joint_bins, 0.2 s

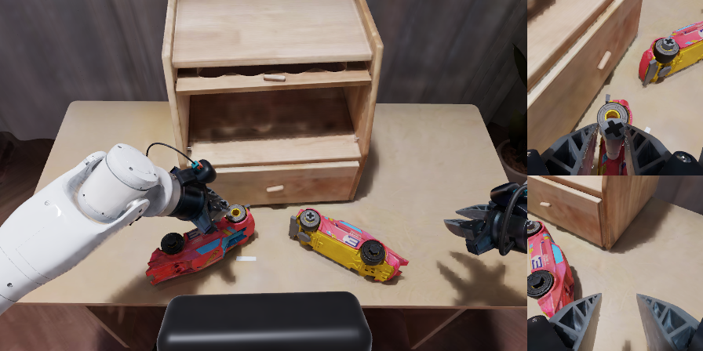R joints -73 27 35 -115 82 -1 23, 362 -373 191, 58 41 -71, 57 -82 -1, 32. L joints 54 -36 -43 -116 -44 57 -23, 416 71 163, 32 -53 -79, -86 -50 -1, 20. Camera -4 2 853, 58 -2 -81, -2 -100 1

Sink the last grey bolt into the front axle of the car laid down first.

128 128 128 128 128 128 128 96 126 126 130 130 127 128 130 0
